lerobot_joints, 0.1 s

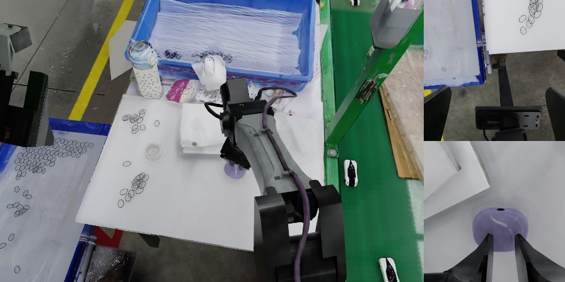R joints 22 129 103 -50 10 37, 432 -59 40, 29 -7 -96, -27 -96 -1, 20. L joints 12 85 110 -88 6 10, 269 274 319, 47 -1 -88, 0 -100 1, 87. Camera 91 -73 728, 49 12 -87, 23 -97 0
{"right_j1.pos": 22.4, "right_j2.pos": 128.8, "right_j3.pos": 103.2, "right_j4.pos": -50.4, "right_j5.pos": 9.9, "right_j6.pos": 37.0, "right_grip.pos": 23, "left_j1.pos": 12.0, "left_j2.pos": 85.0, "left_j3.pos": 110.3, "left_j4.pos": -88.1, "left_j5.pos": 6.2, "left_j6.pos": 10.2, "left_grip.pos": 100}

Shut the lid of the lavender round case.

{"right_j1.pos": 26.6, "right_j2.pos": 119.6, "right_j3.pos": 88.0, "right_j4.pos": -34.5, "right_j5.pos": 20.9, "right_j6.pos": 38.3, "right_grip.pos": 21, "left_j1.pos": 12.0, "left_j2.pos": 85.0, "left_j3.pos": 110.3, "left_j4.pos": -88.1, "left_j5.pos": 6.2, "left_j6.pos": 10.2, "left_grip.pos": 100}
